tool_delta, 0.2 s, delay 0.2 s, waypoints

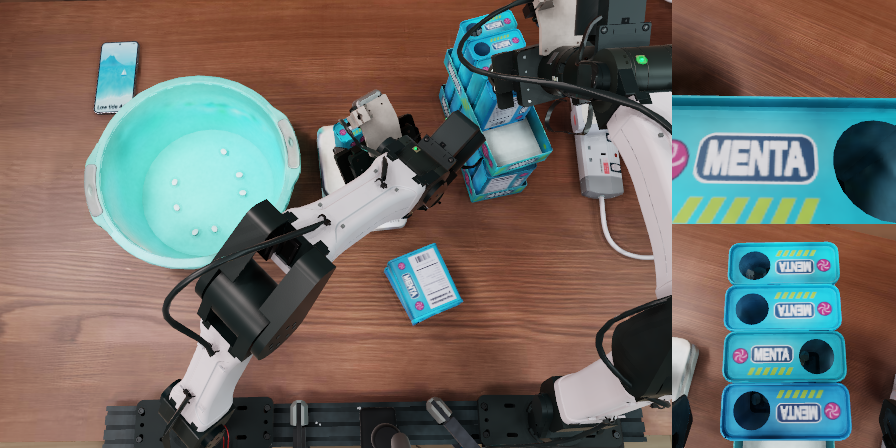R 241 663 427, -17 80 57, 96 1 28, 88. L 28 799 389, -40 62 67, 85 -1 52, 80. Camera 903, -2 95 30, 100 2 0

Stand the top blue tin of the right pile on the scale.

R500500500500499500501 L501499505502506500459
